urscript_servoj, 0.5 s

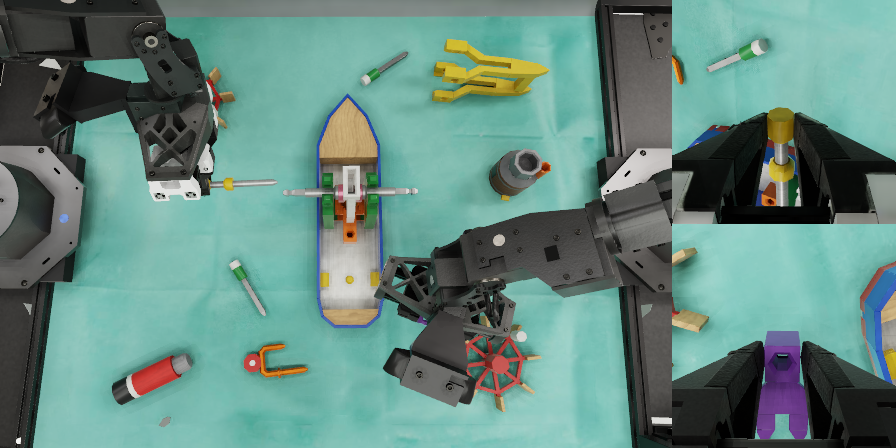R joints 13 11 27 18 46 -67, -135 -111 64, -25 8 -97, 36 93 -1, 17. L joints 19 -3 27 -23 76 -157, 21 169 147, -39 2 -92, 92 7 -39, 13. Camera -133 2 687, 19 1 -98, 1 -100 -1
servoj([0.2332, 0.1974, 0.4636, 0.3072, 0.8058, -1.1632]) # right
rq_move(186) # right
servoj([0.3348, -0.0586, 0.4754, -0.3957, 1.3202, -2.7398]) # left
rq_move(203) # left

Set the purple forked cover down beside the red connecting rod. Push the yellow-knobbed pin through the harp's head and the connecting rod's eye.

servoj([0.2345, 0.2691, 0.4932, 0.3381, 0.7086, -1.2060]) # right
rq_move(246) # right
rq_move(255) # left
